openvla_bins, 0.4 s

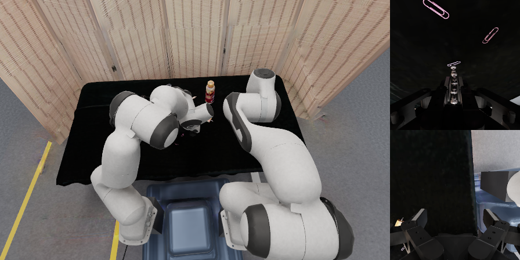R 234 -5 984, 2 56 83, -5 83 -56, 85. L -158 14 1249, -71 34 62, -3 86 -51, 11. Camera 1131, 0 -51 -86

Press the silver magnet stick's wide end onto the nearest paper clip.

128 128 128 128 128 128 255 118 115 113 127 153 113 0
